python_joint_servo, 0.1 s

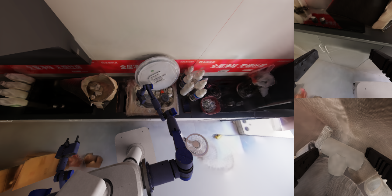R joints -29 80 65 -42 43 90 -94, 606 -231 -104, -19 30 -93, 97 23 -12, 76. L joints 108 91 -74 -139 22 48 -14, 349 428 114, 85 1 -53, 1 -100 0, 82. Base. Head -28 47. Camera 281 -251 1050, 28 -7 -96, -24 -97 0
right.servo_j([-0.507, 1.405, 1.127, -0.730, 0.759, 1.567, -1.642])
right.gripper.move(0.076)
left.servo_j([1.888, 1.590, -1.286, -2.434, 0.391, 0.842, -0.237])
left.gripper.move(0.082)
base.move(0.000, 0.000, 0.000)
head.move(-0.488, 0.820)

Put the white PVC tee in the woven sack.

right.servo_j([-0.509, 1.406, 1.127, -0.728, 0.759, 1.564, -1.642])
right.gripper.move(0.070)
head.move(-0.486, 0.820)
